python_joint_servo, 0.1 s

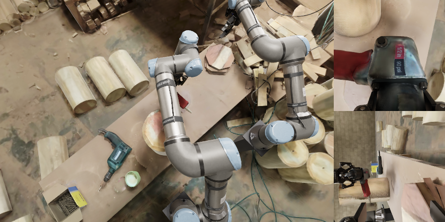R joints -119 -159 -29 -150 146 -72, 641 -571 124, -5 98 -21, 1 -21 -98, 87. L joints -120 -128 -56 -99 106 218, 569 -79 207, -4 35 -93, 94 32 8, 64. Camera 247 224 1224, 20 -17 -96, -65 -76 0
right.servo_j([-2.074, -2.777, -0.512, -2.616, 2.550, -1.256])
right.gripper.move(0.087)
left.servo_j([-2.095, -2.239, -0.977, -1.722, 1.855, 3.804])
left.gripper.move(0.064)

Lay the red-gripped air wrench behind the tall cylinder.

right.gripper.move(0.088)
left.servo_j([-2.080, -2.231, -0.985, -1.717, 1.845, 3.784])
left.gripper.move(0.030)
